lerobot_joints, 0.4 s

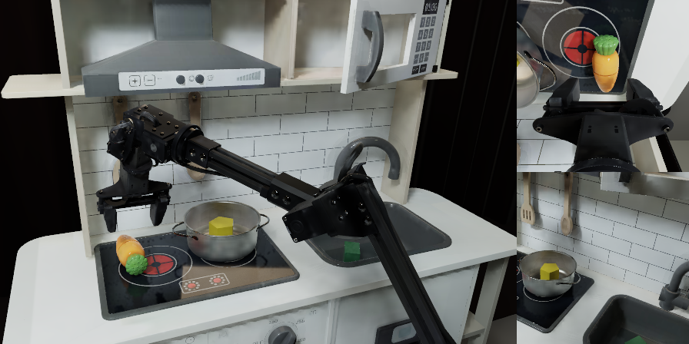R joints 34 34 -46 -6 86 31, 396 245 83, 29 7 -95, -5 100 5, 56. Camera -194 333 385, 84 -40 -37, -42 -91 3
{"j1.pos": 34.0, "j2.pos": 34.4, "j3.pos": -45.9, "j4.pos": -6.3, "j5.pos": 85.6, "j6.pos": 30.9, "grip.pos": 100}

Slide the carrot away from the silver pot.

{"j1.pos": 34.1, "j2.pos": 36.2, "j3.pos": -48.3, "j4.pos": -6.3, "j5.pos": 86.6, "j6.pos": 30.9, "grip.pos": 100}
